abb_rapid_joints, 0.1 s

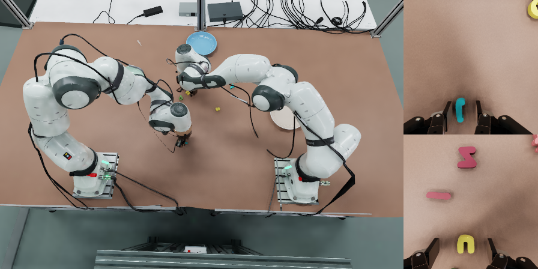R joints 45 58 10 -67 -11 125 97, 467 70 11, -1 0 -100, -64 -77 1, 69. L joints -38 23 -29 -139 27 159 -155, 154 70 12, 0 0 -100, 91 -42 0, 37. Camera -290 -19 1198, 38 0 -93, 2 -100 1
T_ROB_R: MoveAbsJ [45.0,58.0,10.2,-67.4,-11.5,124.8,96.7], vmax, fine, tool0;
T_ROB_R: g_MoveTo 69.2;
T_ROB_L: MoveAbsJ [-37.5,23.3,-28.7,-139.3,27.1,159.2,-155.5], vmax, fine, tool0;
T_ROB_L: g_MoveTo 36.9;

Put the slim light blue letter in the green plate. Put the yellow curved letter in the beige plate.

T_ROB_R: MoveAbsJ [45.2,57.6,10.2,-67.9,-11.5,125.0,96.8], vmax, fine, tool0;
T_ROB_R: g_MoveTo 26.9;
T_ROB_L: MoveAbsJ [-38.3,22.7,-28.0,-139.6,25.9,159.4,-154.7], vmax, fine, tool0;
T_ROB_L: g_MoveTo 0.2;
